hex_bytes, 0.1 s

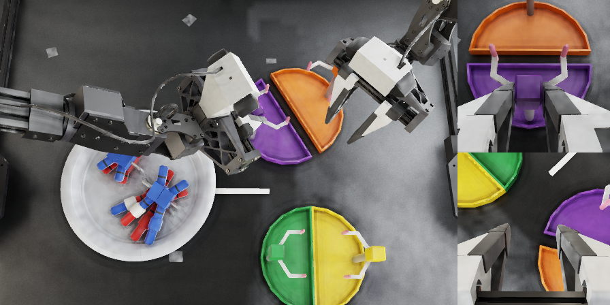R 167 658 230, -46 75 -48, -70 3 71, 37. L 44 685 262, 66 65 37, 50 0 -87, 20. Camera 802, 0 96 28, 100 0 0

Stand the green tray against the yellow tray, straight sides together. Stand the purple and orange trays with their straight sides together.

8008008008008008006887FE804801800800800FFF
